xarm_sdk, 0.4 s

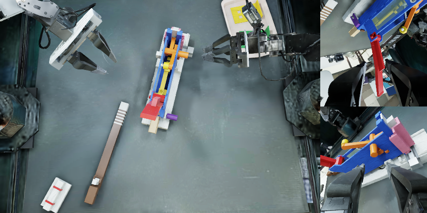R 128 -126 140, 7 97 -24, 74 -21 -64, 31. L 71 124 226, -35 -66 -67, 56 -72 41, 27. Camera -199 8 874, 24 0 -97, -4 -100 -1
right.set_servo_cartesian([127.9, -126.2, 139.5, -110.1, -46.7, 11.0])
right.set_gripper_position(437)
left.set_servo_cartesian([70.7, 123.9, 226.2, 148.3, 38.0, 16.9])
left.set_gripper_position(378)

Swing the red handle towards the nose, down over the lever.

right.set_servo_cartesian([128.0, -126.1, 139.6, -110.1, -46.7, 11.0])
right.set_gripper_position(440)
left.set_servo_cartesian([55.1, 135.2, 240.8, 144.5, 24.0, 1.3])
left.set_gripper_position(375)
